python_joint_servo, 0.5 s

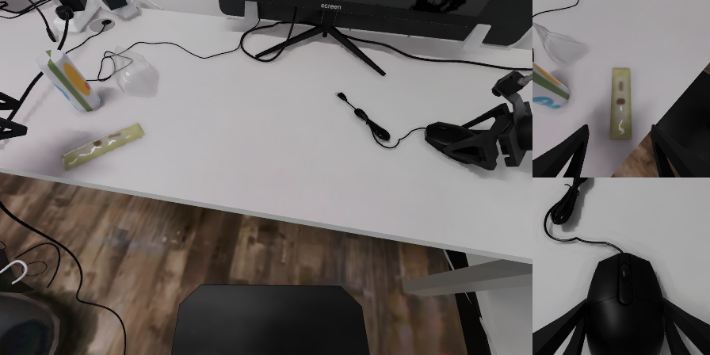R joints -63 78 87 -96 -69 24 24, 519 -355 24, 45 46 -76, 73 -68 2, 68. L joints 57 -89 -68 93 75 -49 -27, 472 405 121, 42 -58 -70, -81 -59 0, 62. Torso joints 140. Base. Camera 219 25 388, 50 -1 -87, 1 -100 1
right.servo_j([-1.091, 1.355, 1.513, -1.678, -1.210, 0.421, 0.422])
right.gripper.move(0.068)
left.servo_j([0.988, -1.561, -1.194, 1.619, 1.315, -0.861, -0.465])
left.gripper.move(0.062)
torso.move(0.140)
base.move(0.000, 0.000, 0.000)

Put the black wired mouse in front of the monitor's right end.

right.servo_j([-1.091, 1.349, 1.513, -1.675, -1.210, 0.429, 0.420])
right.gripper.move(0.095)
